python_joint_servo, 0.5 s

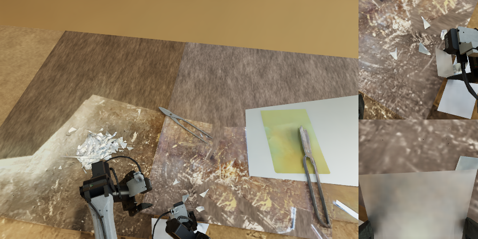R joints 65 78 28 -3 24 27, 189 48 31, 60 33 -73, 49 -87 1, 73. L joints 27 72 76 -93 45 89, 215 176 236, 32 -63 -71, -88 -47 1, 94. Camera -7 16 1099, 54 8 -84, 15 -99 0
right.servo_j([1.143, 1.357, 0.480, -0.047, 0.423, 0.474])
right.gripper.move(0.073)
left.servo_j([0.476, 1.258, 1.320, -1.629, 0.783, 1.550])
left.gripper.move(0.094)

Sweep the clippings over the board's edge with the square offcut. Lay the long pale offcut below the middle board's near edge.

right.servo_j([1.257, 1.111, 0.491, -0.351, 0.514, 0.607])
right.gripper.move(0.054)
left.gripper.move(0.095)
